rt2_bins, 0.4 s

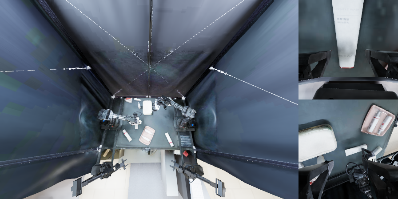R 133 -58 264, -29 38 -88, -93 9 35, 60. L -23 165 67, -1 -1 -100, 4 -100 1, 60. Camera -226 8 1254, 44 -1 -90, 1 -100 2

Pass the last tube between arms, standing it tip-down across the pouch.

0 128 128 128 128 128 128 0 128 128 128 128 128 128 2
